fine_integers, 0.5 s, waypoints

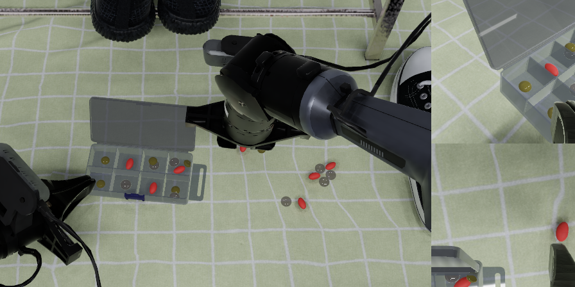R 331 -58 43, 16 -1 -99, -11 -99 -1, 17. L 270 145 31, 61 -65 -45, -72 -69 1, 0. Camera 12 -1 714, 42 -3 -91, -1 -100 2
33093,-5751,4305,-31272,1698,-2463,1731,26961,14451,3054,21848,-9267,13322,0

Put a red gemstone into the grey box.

33258,-5790,1152,-31290,1702,-2460,1720,27163,14632,2451,22081,-9217,13195,0
